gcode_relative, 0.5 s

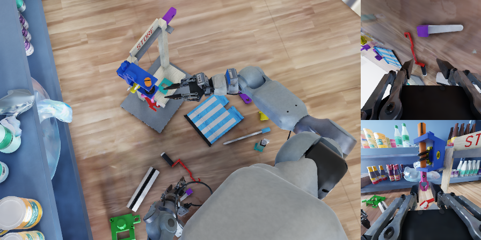R 443 -230 292, 61 79 -4, 79 -61 1, 28. L 224 -50 42, 27 -52 -81, 23 85 -47, 60. Camera 116 44 1433, 19 -20 -96, -72 -69 0

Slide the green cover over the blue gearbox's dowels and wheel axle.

T1 G91 G1 X0.0 Y0.0 Z0.0 A0.0 B0.0 C0.0 S29.1
T2 G91 G1 X19.9 Y117.6 Z-0.6 A21.5 B-5.9 C9.8 S59.9
